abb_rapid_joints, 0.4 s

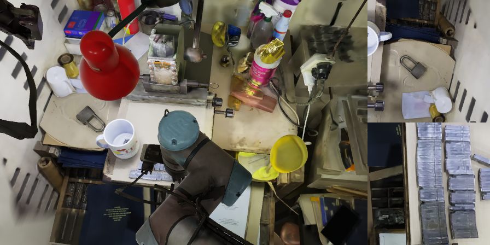R joints -35 -104 -120 -45 90 148, 384 43 136, 0 0 -100, 100 -3 0, 30. L joints -71 -74 -93 -82 99 12, 461 338 549, 29 26 -92, -19 96 21, 60. Camera 171 5 877, 46 6 -88, 13 -99 0
T_ROB_R: MoveAbsJ [-34.7,-104.2,-120.4,-44.7,90.1,147.9], vmax, fine, tool0;
T_ROB_R: g_MoveTo 29.6;
T_ROB_L: MoveAbsJ [-71.4,-74.5,-93.1,-81.8,98.9,12.0], vmax, fine, tool0;
T_ROB_L: g_MoveTo 60.4;

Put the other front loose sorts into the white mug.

T_ROB_R: MoveAbsJ [-34.7,-104.3,-120.4,-44.8,90.1,147.8], vmax, fine, tool0;
T_ROB_R: g_MoveTo 26.4;
